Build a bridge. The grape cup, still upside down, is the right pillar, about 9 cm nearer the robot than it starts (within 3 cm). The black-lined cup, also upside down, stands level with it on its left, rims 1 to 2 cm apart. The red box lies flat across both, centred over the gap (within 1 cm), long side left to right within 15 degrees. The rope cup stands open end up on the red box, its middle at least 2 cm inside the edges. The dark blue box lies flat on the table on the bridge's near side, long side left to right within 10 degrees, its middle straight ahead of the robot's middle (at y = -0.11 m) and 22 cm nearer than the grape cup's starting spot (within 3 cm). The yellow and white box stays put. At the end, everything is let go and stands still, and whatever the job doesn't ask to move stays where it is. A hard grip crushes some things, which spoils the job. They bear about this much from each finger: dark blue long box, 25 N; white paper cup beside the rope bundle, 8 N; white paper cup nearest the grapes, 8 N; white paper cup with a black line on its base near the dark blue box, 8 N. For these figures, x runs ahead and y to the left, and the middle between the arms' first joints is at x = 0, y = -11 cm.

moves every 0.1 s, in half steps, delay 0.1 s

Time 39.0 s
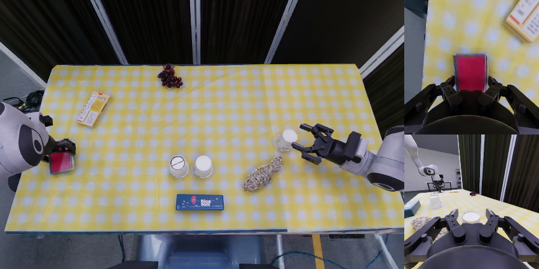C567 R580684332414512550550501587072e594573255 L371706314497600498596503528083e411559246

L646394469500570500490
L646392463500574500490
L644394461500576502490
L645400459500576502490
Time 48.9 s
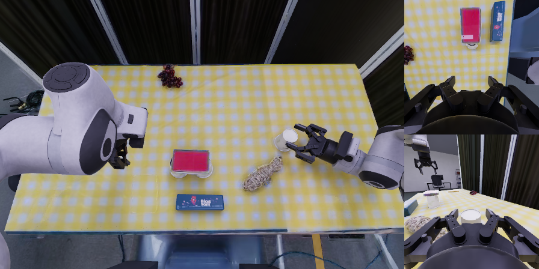C567 R577688334414512550550502587072e595576258 L447657306500600500497500400085e440543199

R490516508
R487516509
R488514507
R492516506500500498486
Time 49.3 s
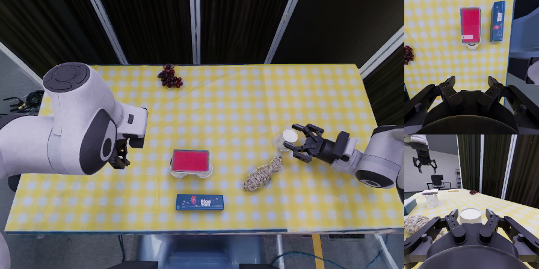C567 R576690335414512550550502587072e595577259 L447657306501600500497500400085e440543199

R495518503500500498486
R498518501500500498490
R500520502
R500522502
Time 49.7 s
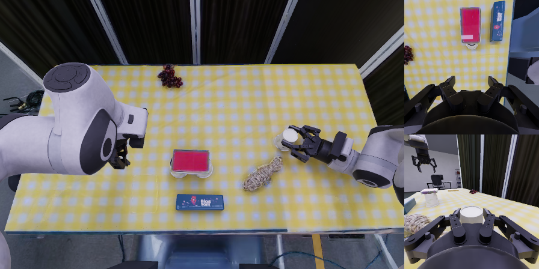C567 R575693335414512549550502587058e595579260 L447658306501600500497500400085e440543199

R500516502
R500516502
R500518502e494516515
R499514504e493512513
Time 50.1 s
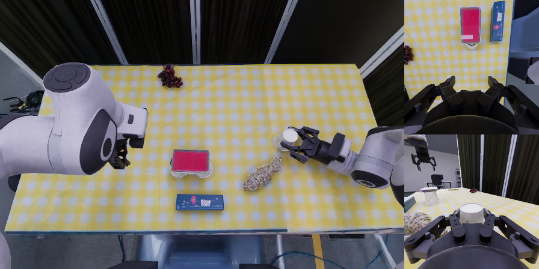C567 R575695335414512549550502587058e595580261 L447658306501600500497500400085e440543199

R500516502
R500516500
R500518500
R502518499
